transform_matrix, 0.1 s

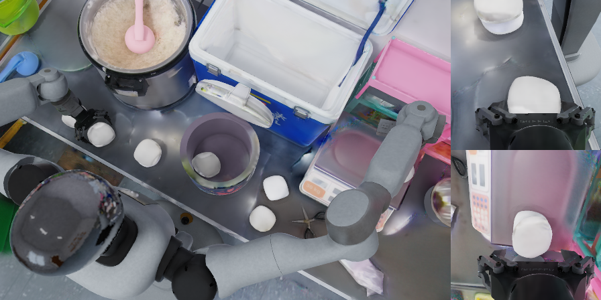R 585 -602 222, 4 -32 -95, 99 11 0, 100. L 228 367 10, -8 -39 -92, -97 23 -1, 101. Camera 76 -245 1397, 23 12 -97, 48 -88 0
right matrix: -0.106 0.994 0.036 0.585 0.941 0.112 -0.319 -0.602 -0.321 0.000 -0.947 0.222; gripper: 0.100
left matrix: -0.209 -0.974 -0.085 0.228 -0.892 0.225 -0.392 0.367 0.401 -0.006 -0.916 0.010; gripper: 0.101

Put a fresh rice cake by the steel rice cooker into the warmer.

left matrix: -0.207 -0.974 -0.091 0.227 -0.890 0.227 -0.396 0.368 0.406 -0.001 -0.914 0.009; gripper: 0.088
